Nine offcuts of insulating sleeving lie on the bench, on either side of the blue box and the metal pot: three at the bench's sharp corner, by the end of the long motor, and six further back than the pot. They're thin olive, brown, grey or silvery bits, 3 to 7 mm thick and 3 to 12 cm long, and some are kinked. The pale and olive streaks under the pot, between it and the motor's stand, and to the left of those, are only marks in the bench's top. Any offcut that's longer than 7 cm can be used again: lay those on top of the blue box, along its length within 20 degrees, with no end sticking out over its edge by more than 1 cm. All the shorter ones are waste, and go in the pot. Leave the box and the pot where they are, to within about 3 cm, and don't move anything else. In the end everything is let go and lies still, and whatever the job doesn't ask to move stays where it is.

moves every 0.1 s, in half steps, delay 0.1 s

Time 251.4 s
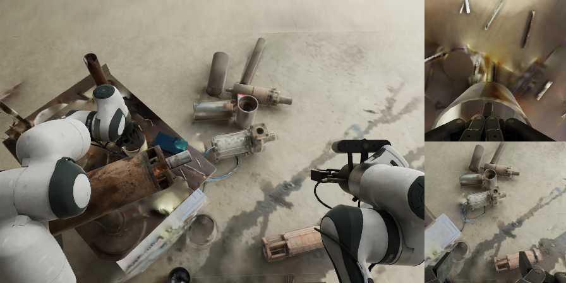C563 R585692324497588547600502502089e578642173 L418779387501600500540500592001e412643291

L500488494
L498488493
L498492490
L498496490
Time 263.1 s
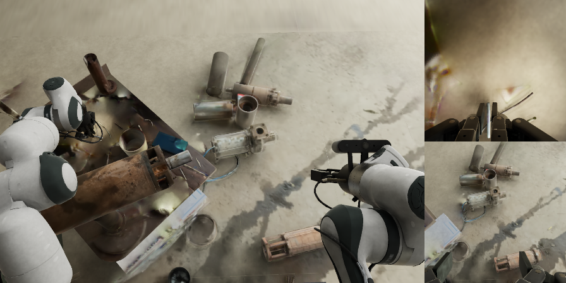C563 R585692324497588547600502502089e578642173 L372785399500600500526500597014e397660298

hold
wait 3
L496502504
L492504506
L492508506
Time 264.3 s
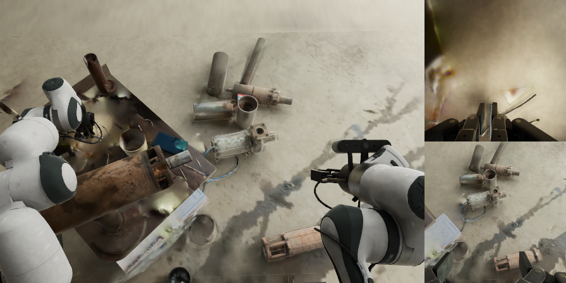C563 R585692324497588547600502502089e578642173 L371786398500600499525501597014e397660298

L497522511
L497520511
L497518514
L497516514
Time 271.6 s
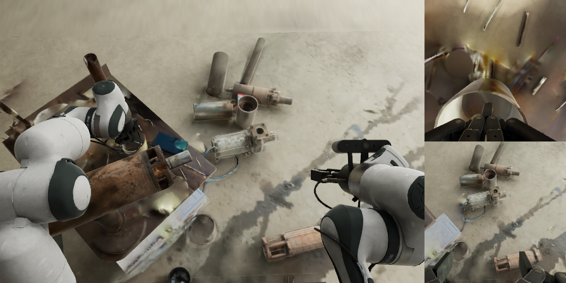C563 R585692324497588547600502502089e578642173 L418776388501600499541500591002e413642290

L496500490
L496504490
L496506490
L496502490
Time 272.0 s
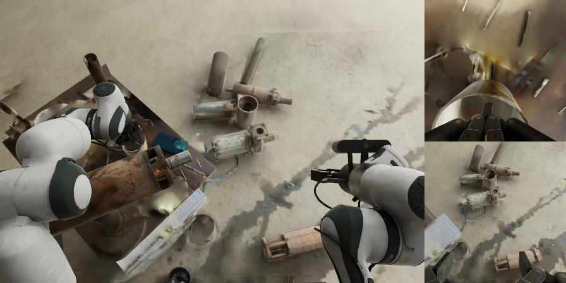C563 R585692324497588547600502502089e578642173 L418778388501600499541500591002e413643291

L496496490
L496490490
L496486493
L497486492
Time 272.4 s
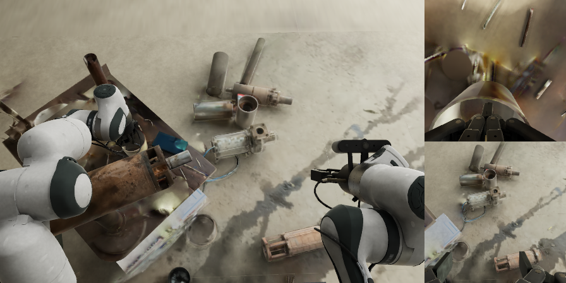C563 R585692324497588547600502502089e578642173 L418779388501600499541500591002e412643291

L497486492
L497486492
L498490490
L500494489
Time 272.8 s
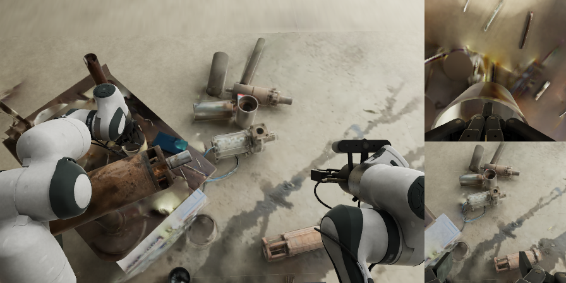C563 R585692324497588547600502502089e578642173 L417778387500600500540500592002e413643291

L501498490
L501500496
hold
hold
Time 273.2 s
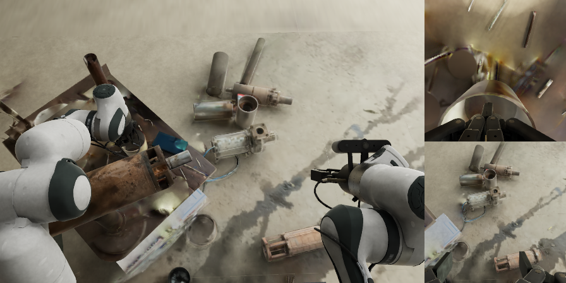C563 R585692324497588547600502502089e578642173 L418777386500600499540501592002e413642290

hold
L500502503500500500514
L500502503500500500513
L500478506500500500510
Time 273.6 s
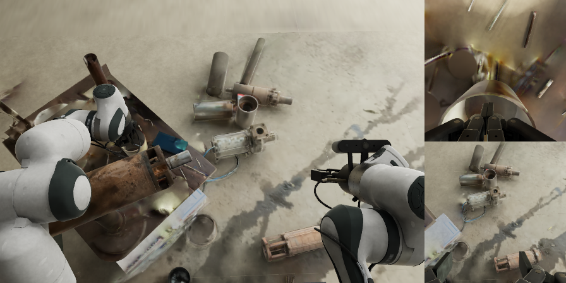C563 R585692324497588547600502502089e578642173 L417777386500600499540501592014e413641290

L502454510
L505420518500506500500
L506394523500510500500
L510402530500526500500
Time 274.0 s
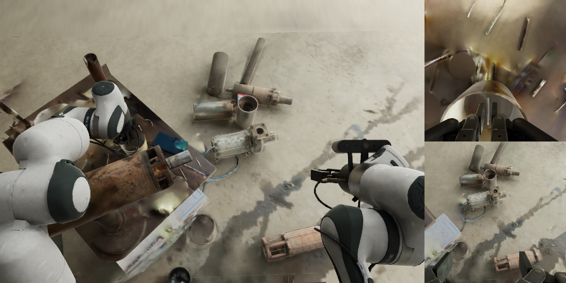C563 R585692324497588547600502502089e578642173 L417770389499600501541499591014e413639288

L512422534500540503500
L512454539500550503500
L512478545500554503500
L512494551500556503512
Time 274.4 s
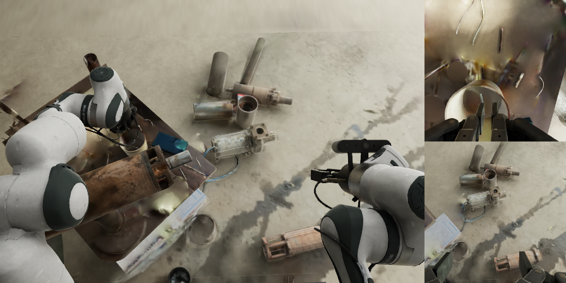C563 R585692324497588547600502502089e578642173 L419759394496600505558498581014e414637286

L511504558499558504512
L509512562497558503509
L509518565499556501500
L510540571497544500500
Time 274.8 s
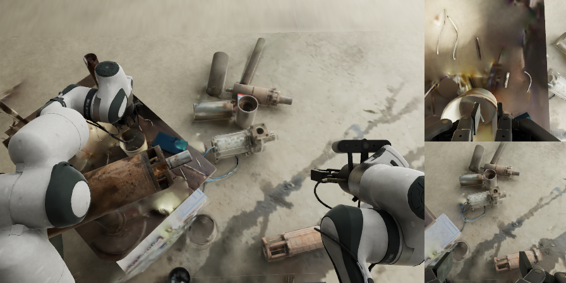C563 R585692324497588547600502502089e578642173 L420758400494600508578500562027e414640288

L510558573497532500500
L507582559496520499500
L505598547496512496500
L505600532496508496500
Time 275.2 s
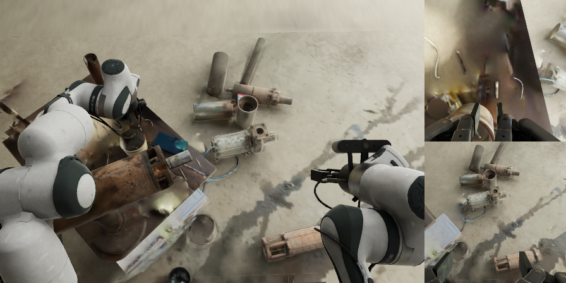C563 R585692324497588547600502502089e578642173 L421766407494599508585501552027e414647294

L503594528499504496500
L502566527
L500556525
L499550524
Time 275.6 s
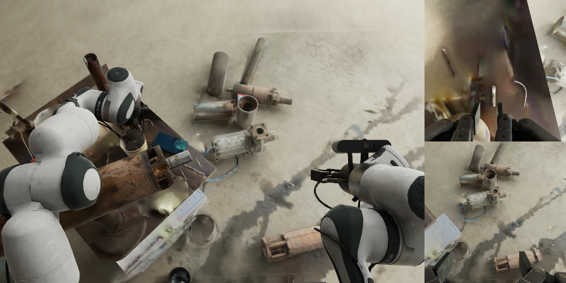C563 R585692324497588547600502502089e578642173 L422777408495600507586501552027e413654299

L498540523
L497542520
L497540520
L499536518
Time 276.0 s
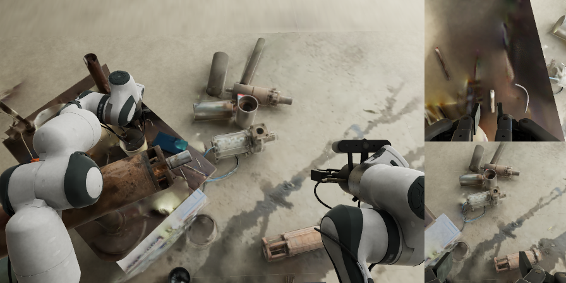C563 R585692324497588547600502502089e578642173 L422781408495600507586501551027e413657300

L499534518
L497532517
L497528517
L497526517
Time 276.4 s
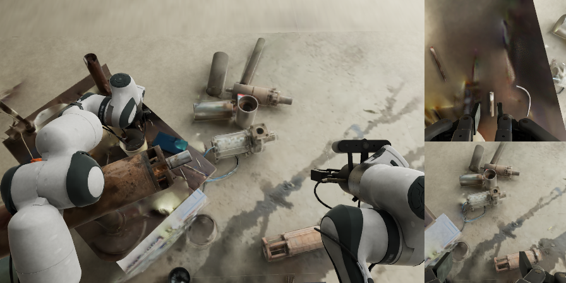C563 R585692324497588547600502502089e578642173 L422784408495600507586501551027e413658301

L497524517
L497524517
L497522517
L497522517
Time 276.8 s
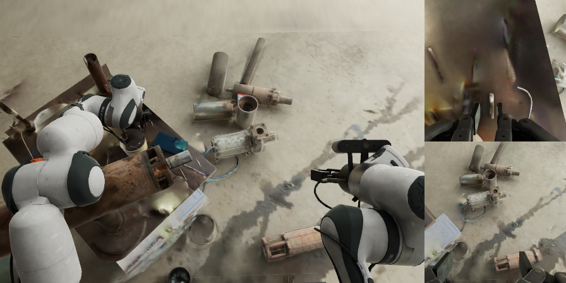C563 R585692324497588547600502502089e578642173 L422785408495600507586501551027e413659301

L497522517
L497520517
L499518516
L499518516
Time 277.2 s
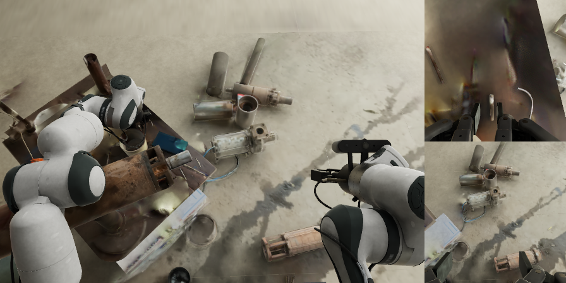C563 R585692324497588547600502502089e578642173 L422786408495600507586501551027e413660302

L499516516
L499514516
L499512510
L499506507
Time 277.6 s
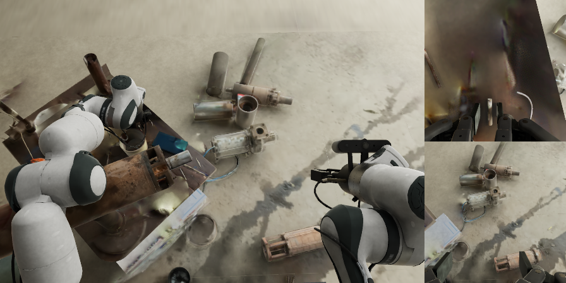C563 R585692324497588547600502502089e578642173 L422787410496600508586500551027e413661303

L500506500
L500506497
L501506496
L501506496
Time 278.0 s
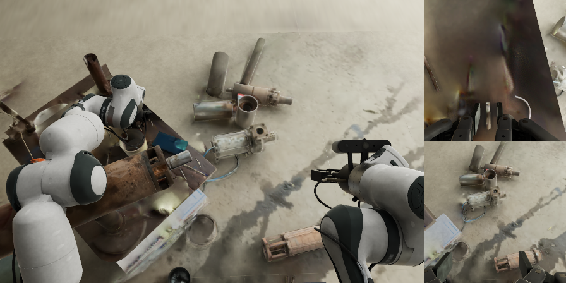C563 R585692324497588547600502502089e578642173 L421787411496600508586500551027e413662303

L501506493
L501506493497502500474
L501506493497502500474
L501506493497502500477
L497506492497502500487
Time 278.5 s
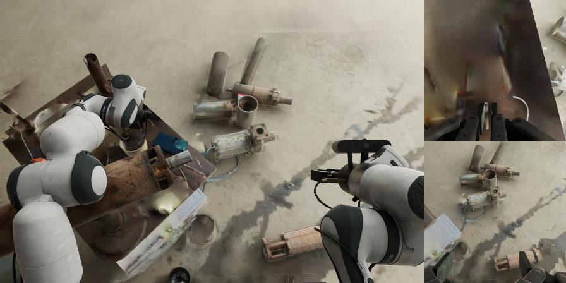C563 R585692324497588547600502502089e578642173 L422787411496600508586499551004e413662303

L493506490
L493506490
L493506490
L493506490
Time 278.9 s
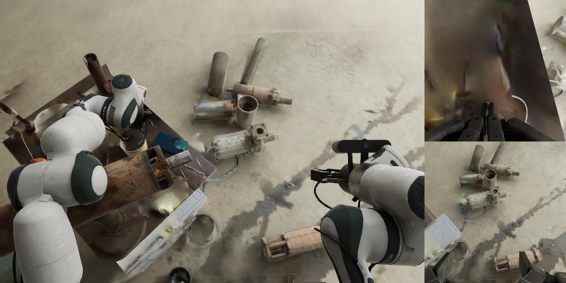C563 R585692324497588547600502502089e578642173 L422787411496600508587499550004e413662303

L493506490
L493506490
L493506490
L494476494
L494446497
L494402503496494499496
L496360510494490497496
L500328500494488494496
L506356491494490494496
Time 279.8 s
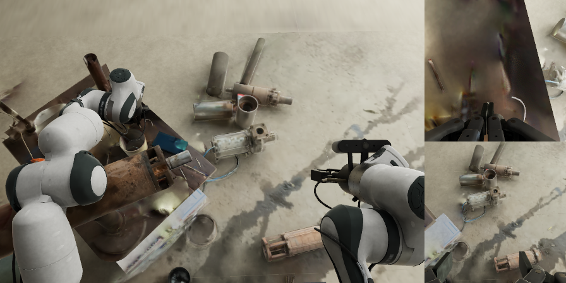C563 R585692324497588547600502502089e578642173 L421777414495600507585501552004e413659302

L508356477494490494496
L508398443493490493496
L509424416494488492496
L505446397494488492496
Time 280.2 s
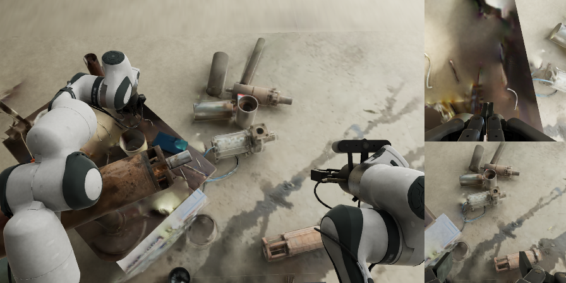C563 R585692324497588547600502502089e578642173 L421762412496600505583501555004e413652297

L504460378494488494496
L504464373497488494496
L507466384499488496496
L508480385500488494496
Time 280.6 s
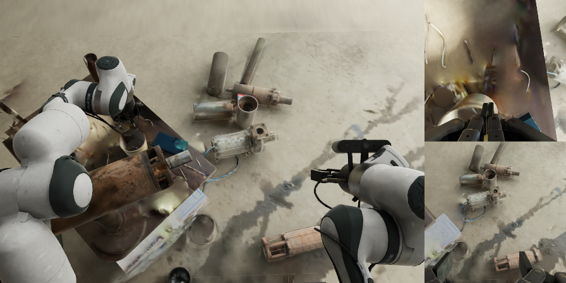C563 R585692324497588547600502502089e578642173 L420762399497600500582502558004e412643291

L507492387500486494496
L507492409501488496496
L506512433501488496496
L508526455503490497496
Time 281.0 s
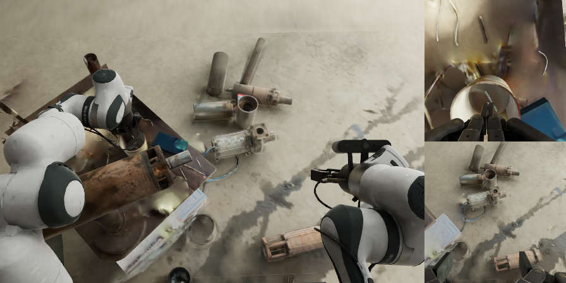C563 R585692324497588547600502502089e578642173 L420766387499600499579502561004e412638286

L509518470503490497496
L508524483503492497496
L504526493504494499496
L503524500504494499496
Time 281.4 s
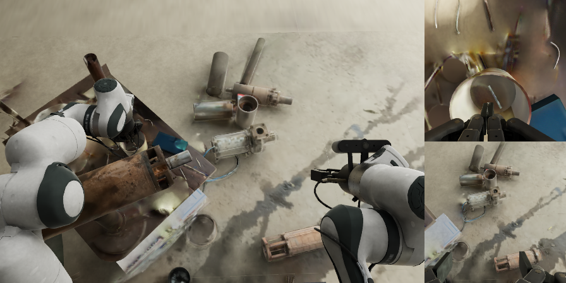C563 R585692324497588547600502502089e578642173 L421771384500600498579501562004e411639287

L501524501504494499496
L500518503504496501496
L500512506504496501496
L500506506504496501496
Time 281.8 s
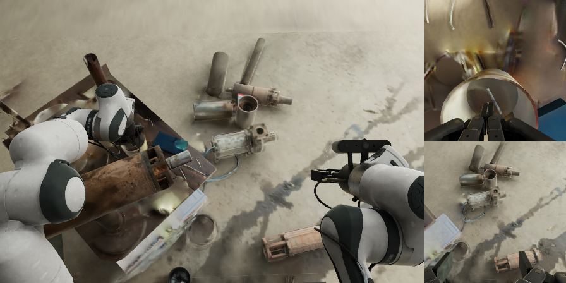C563 R585692324497588547600502502089e578642173 L421777384501600498578501562004e411641289

L502502507504496501496
L500502508504496501496
L502502510504496501496
L500500511506496503496
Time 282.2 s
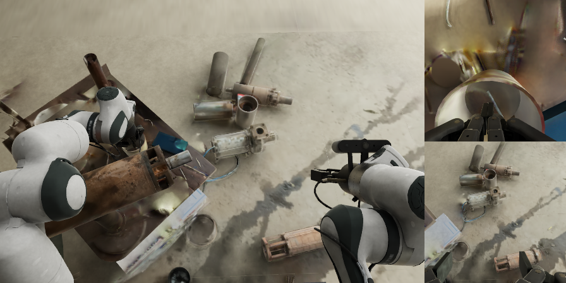C563 R585692324497588547600502502089e578642173 L421780384501600498578501562004e410643290

L500494511506496503496
L502488510506496503496
L502484510504496501496
L502482510504496501496
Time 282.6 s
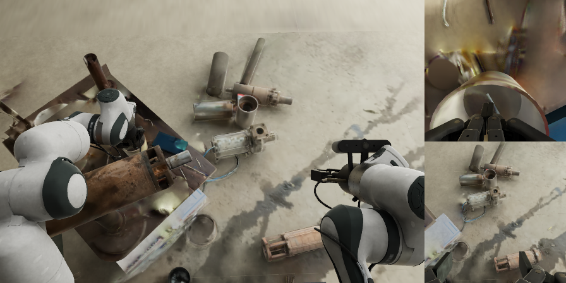C563 R585692324497588547600502502089e578642173 L421782384501600498578500562004e410644291

L502482510504496501496
L502482507
L501486501
L500488497
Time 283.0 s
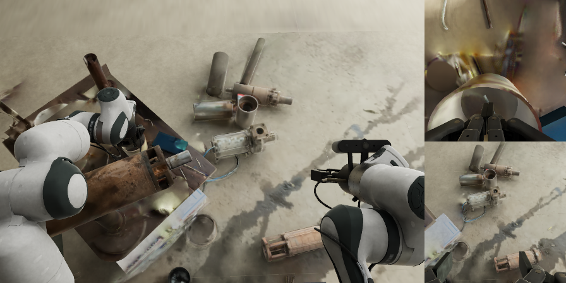C563 R585692324497588547600502502089e578642173 L421781386501600500577500563004e410643291

L499490496
L497492494
L497496492
L498498490
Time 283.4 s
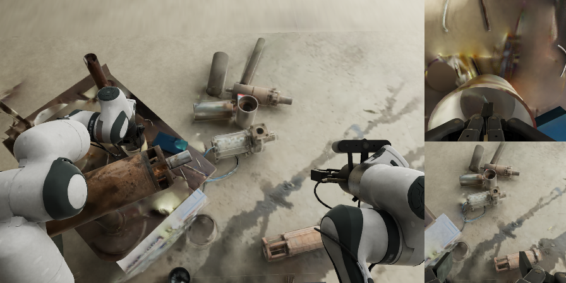C563 R585692324497588547600502502089e578642173 L421779386500600501577499564004e411643290

L498500490
L500500492
L501500496
hold
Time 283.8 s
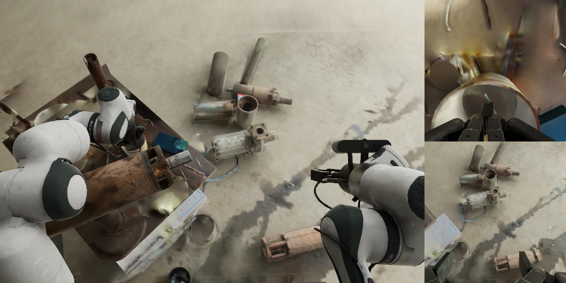C563 R585692324497588547600502502089e578642173 L421779385500600500577500563004e411642290

hold
hold
hold
L501502501500500500514
L501502501500500500510
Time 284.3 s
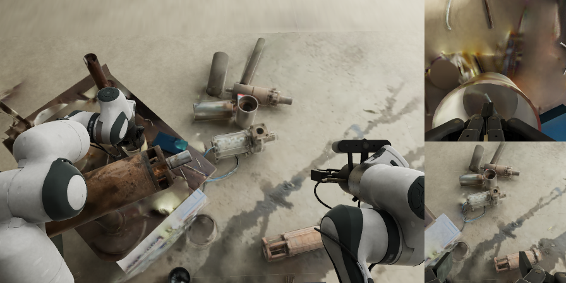C563 R585692324497588547600502502089e578642173 L421779385500600500577500563005e411642290

L500476500500500500509
L499450501
L494408506500496500500
L492374506499494501500
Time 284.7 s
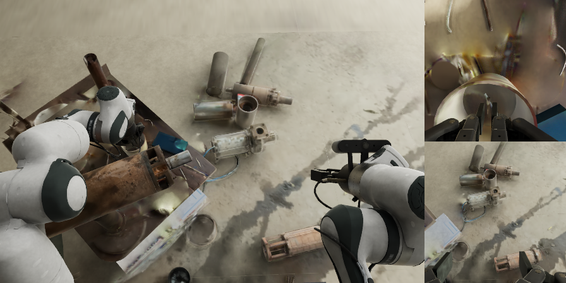C563 R585692324497588547600502502089e578642173 L420775386499600501577500563014e411640288

L476388524499490501512
L463414544500488500512
L451450559499486499509
L443488570500484497500
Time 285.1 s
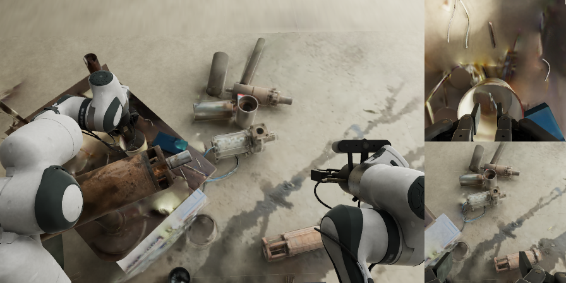C563 R585692324497588547600502502089e578642173 L415758391496600503575501567026e412636284

L439512577500482497500
L447526577499484496500
L452550576499484496500
L455566579497484497500
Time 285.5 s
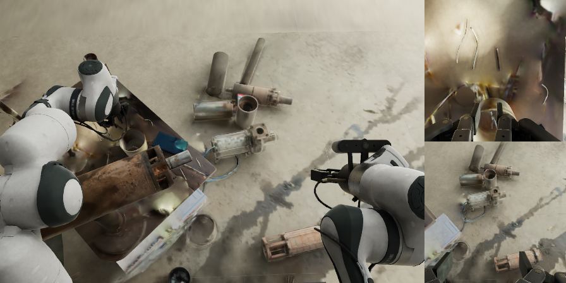C563 R585692324497588547600502502089e578642173 L406758399494600505569500572026e410640288

L466562564499488499500
L468574558499488499500
L473584554500488500500
L474588550501488501500
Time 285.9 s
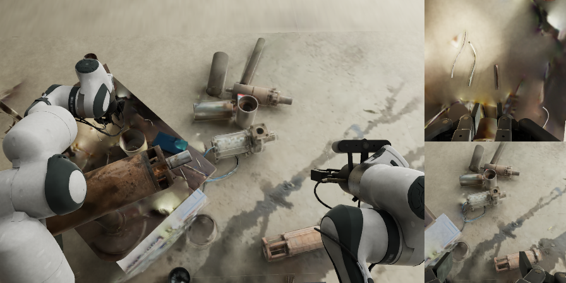C563 R585692324497588547600502502089e578642173 L401766405495600504564500576026e408648294

L478590548503488503500
L485570541501490501500
L489566537503494500500
L489558534
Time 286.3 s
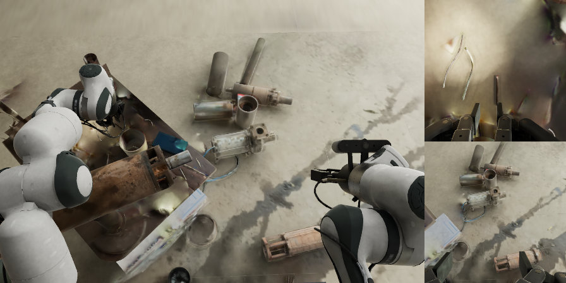C563 R585692324497588547600502502089e578642173 L399775408493600504561501579026e408655298

L491548530503496500500
L492548526
L493546524
L495544523
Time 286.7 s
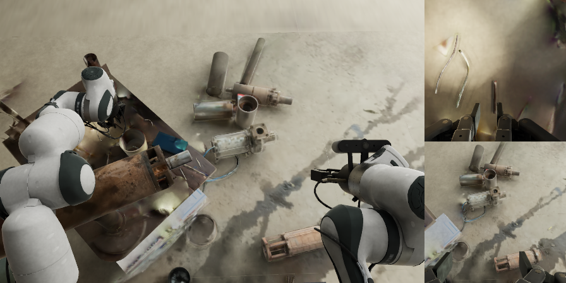C563 R585692324497588547600502502089e578642173 L398780409493600504560501580026e407658300

L495540520
L495538520
L496536518
L496534518
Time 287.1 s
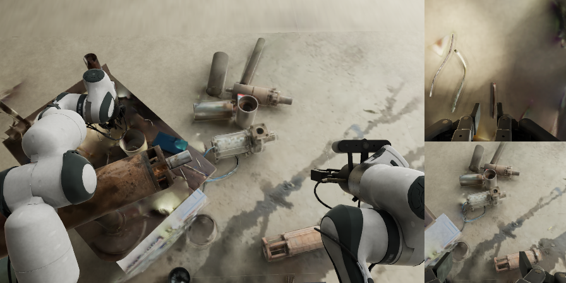C563 R585692324497588547600502502089e578642173 L398783410493600504560501580026e407660301

L495530517
L495530517
L495528517
L495526517
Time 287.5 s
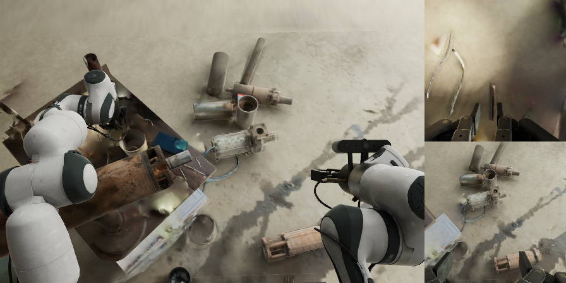C563 R585692324497588547600502502089e578642173 L398784410493600504560501580026e407661302

L495526517
L495526517
L496524516
L496524516
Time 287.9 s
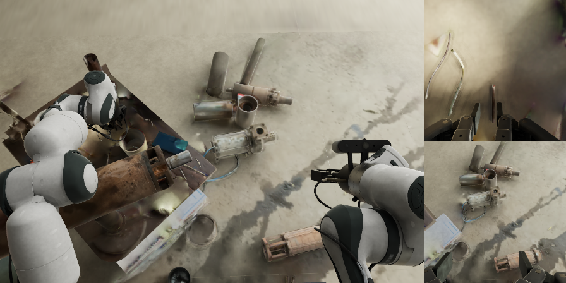C563 R585692324497588547600502502089e578642173 L398785410493600504560501580026e407662302

L496522516
L496522516
L496520516
L496520516
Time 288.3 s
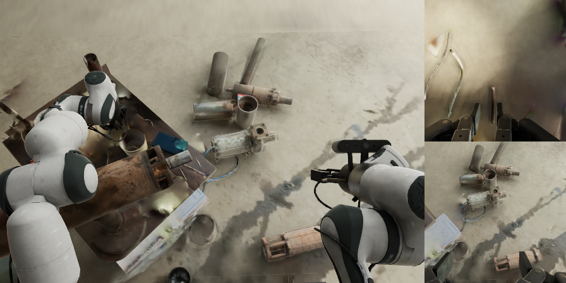C563 R585692324497588547600502502089e578642173 L398786410493600504560501580026e407663302

L497514511
L499508507
L500506503
L500506497
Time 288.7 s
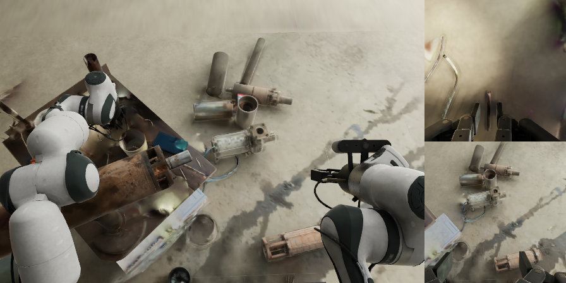C563 R585692324497588547600502502089e578642173 L398787412493600505559500581026e407665303

L501504496
L500504494
L500504494
L500508494
L500510494
L500510494499500501474
L500510494499500501474
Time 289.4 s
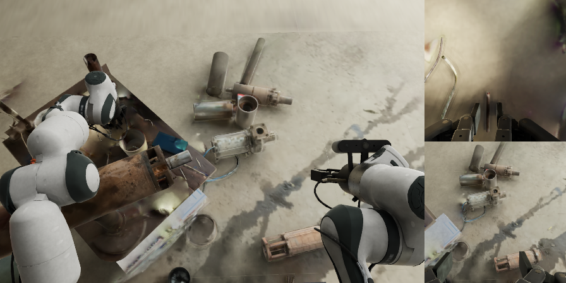C563 R585692324497588547600502502089e578642173 L398787413493600506559500581023e407665303

L501510493499500501478
L498512490497500500488
L494510489
L494510489
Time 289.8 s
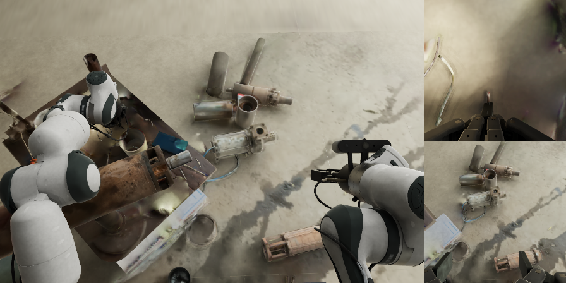C563 R585692324497588547600502502089e578642173 L398787413493600506559499580003e408664303

L494510489
L494510489
L494510489
L494510489
L494510489
L494476489
L494442489
L498396484496500499498
L503350480496500496498
L505362480496500496498
L528354457494502492498
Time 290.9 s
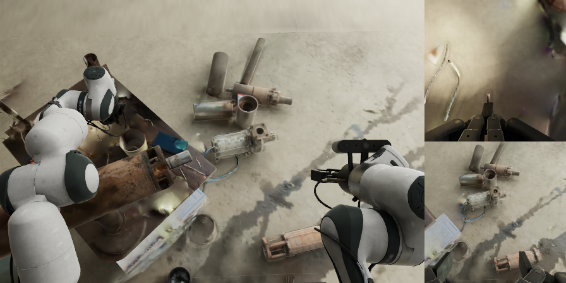C563 R585692324497588547600502502089e578642173 L397774414491599506559500581003e408659301

L547362434493502490498
L565394410491504489498
L575420394491504489498
L577442383493502490498
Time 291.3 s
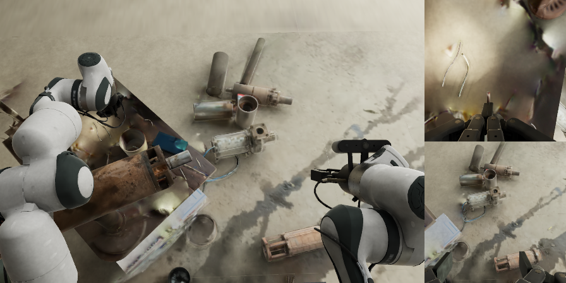C563 R585692324497588547600502502089e578642173 L403762410494600505559500581003e409650296

L558460400493502493498
L556468404496500493498
L559470407498500493498
L562472407498500493498
